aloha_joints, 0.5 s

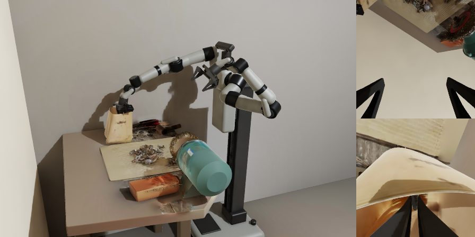R joints -78 4 -84 -25 12 -5 -57, 629 -119 143, 22 9 -97, 94 24 23, 8. L joints 43 70 126 -141 29 -37 -88, 279 255 419, 79 -1 -61, -32 84 -44, 89. Camera 918 1698 806, -32 -88 -34, -94 34 0
[0.756, 1.225, 2.199, -2.454, 0.498, -0.639, -1.538, 0.99, -1.362, 0.065, -1.474, -0.434, 0.209, -0.086, -1.001, 0.09]

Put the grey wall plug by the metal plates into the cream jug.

[0.756, 1.225, 2.199, -2.454, 0.498, -0.639, -1.538, 0.99, -1.361, 0.057, -1.465, -0.423, 0.206, -0.098, -1.001, 0.23]
